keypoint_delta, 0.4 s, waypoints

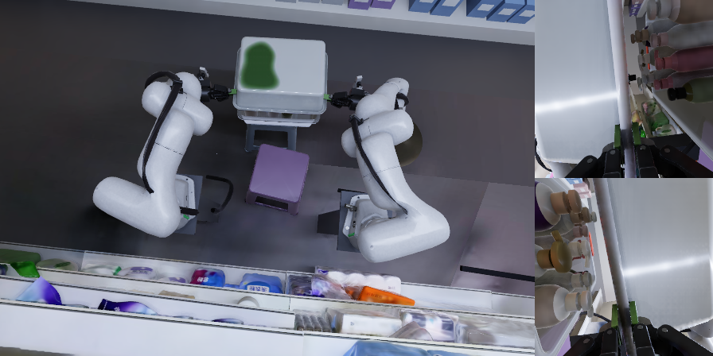R -151 1343 612, 100 0 6, 0 -100 1, 13. L 265 1340 585, -98 1 18, 1 100 -1, 14. Camera 946, 0 99 16, 100 0 0

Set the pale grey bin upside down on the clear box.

R500511501500487501500513500 L500511502500484500501511500
